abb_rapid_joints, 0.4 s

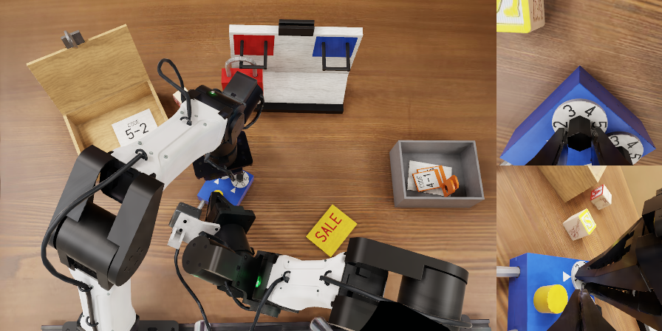R joints 71 108 41 26 47 -26, 243 85 78, 86 25 -44, 51 -40 76, 0. L joints -30 114 76 -54 0 -43, 305 74 48, -1 0 -100, 24 -97 -1, 13. Camera 12 24 910, 33 0 -94, -2 -100 -1
T_ROB_R: MoveAbsJ [71.4,107.8,40.8,26.0,47.4,-26.1], vmax, fine, tool0;
T_ROB_R: g_MoveTo 0.0;
T_ROB_L: MoveAbsJ [-30.0,113.6,76.0,-53.6,-0.2,-43.4], vmax, fine, tool0;
T_ROB_L: g_MoveTo 13.0;

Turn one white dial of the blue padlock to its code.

T_ROB_L: MoveAbsJ [-29.8,112.8,76.0,-53.3,0.1,-90.6], vmax, fine, tool0;
T_ROB_L: g_MoveTo 5.5;
